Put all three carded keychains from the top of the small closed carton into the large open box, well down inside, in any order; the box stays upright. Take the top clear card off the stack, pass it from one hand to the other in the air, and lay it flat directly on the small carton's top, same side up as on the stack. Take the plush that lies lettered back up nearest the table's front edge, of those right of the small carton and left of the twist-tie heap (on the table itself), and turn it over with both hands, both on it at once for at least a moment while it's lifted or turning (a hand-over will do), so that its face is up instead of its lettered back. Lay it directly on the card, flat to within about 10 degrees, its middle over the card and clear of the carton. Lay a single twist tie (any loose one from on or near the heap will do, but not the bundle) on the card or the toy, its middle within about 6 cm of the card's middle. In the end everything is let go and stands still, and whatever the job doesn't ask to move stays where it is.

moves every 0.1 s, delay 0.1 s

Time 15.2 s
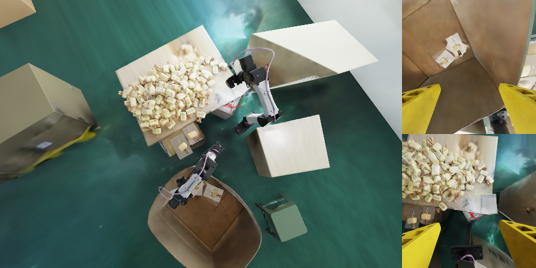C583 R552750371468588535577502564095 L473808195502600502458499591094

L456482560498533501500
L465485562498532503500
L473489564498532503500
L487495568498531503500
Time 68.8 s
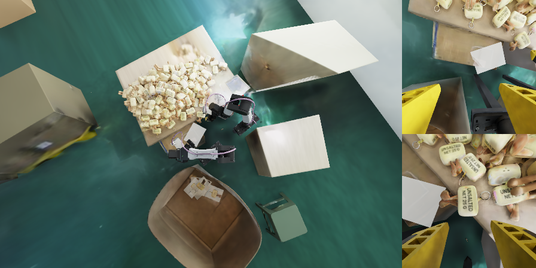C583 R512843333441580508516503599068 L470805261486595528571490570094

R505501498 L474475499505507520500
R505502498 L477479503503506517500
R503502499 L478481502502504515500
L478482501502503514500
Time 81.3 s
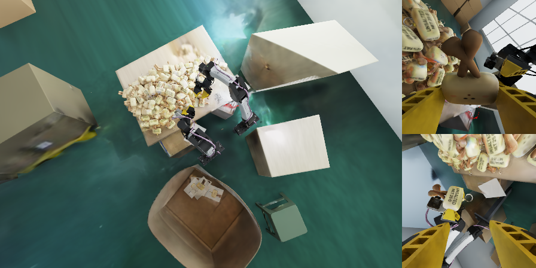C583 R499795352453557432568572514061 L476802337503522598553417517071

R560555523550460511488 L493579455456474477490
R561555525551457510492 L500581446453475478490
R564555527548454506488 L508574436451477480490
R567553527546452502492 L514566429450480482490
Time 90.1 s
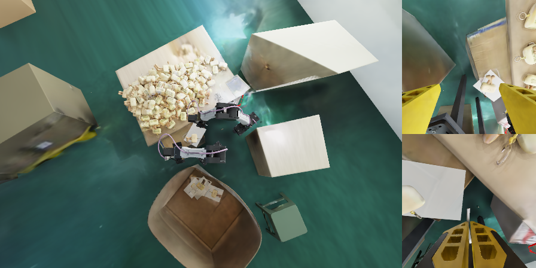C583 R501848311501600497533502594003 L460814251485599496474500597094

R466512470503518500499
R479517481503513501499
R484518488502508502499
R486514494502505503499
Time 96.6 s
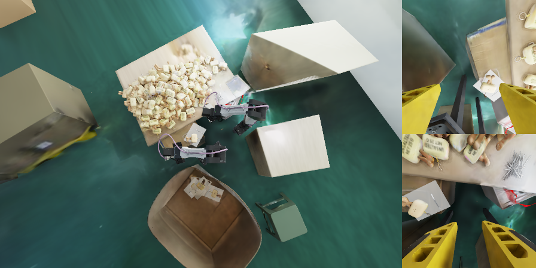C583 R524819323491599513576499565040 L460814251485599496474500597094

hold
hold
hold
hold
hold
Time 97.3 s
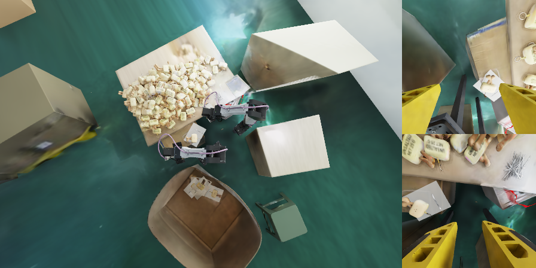C583 R523819323490599513576499565040 L460814251485599496474500597094

done
